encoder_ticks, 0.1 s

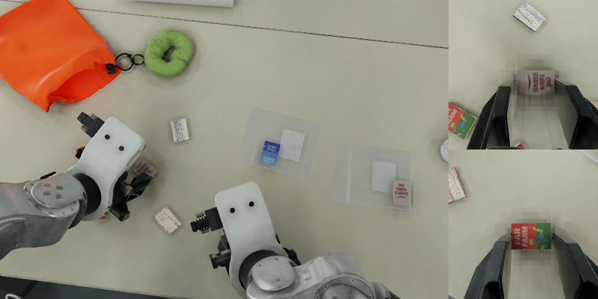R joints -32 -31 46 -34 104 54 -79, 212 -4 27, 49 32 -81, 54 -84 -1, 31. L joints -10 53 -8 -35 -66 62 16, 270 138 29, 60 -30 -74, -46 -89 -1, 31. Camera 65 -17 689, 36 8 -93, 22 -98 0
1679,1690,2567,1665,3230,2664,1145,31,1938,2650,1960,1651,1299,2757,2230,31

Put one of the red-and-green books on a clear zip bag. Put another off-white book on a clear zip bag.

1628,1593,2500,1654,3285,2742,1273,20,1820,2667,1894,1670,1314,2780,2138,20
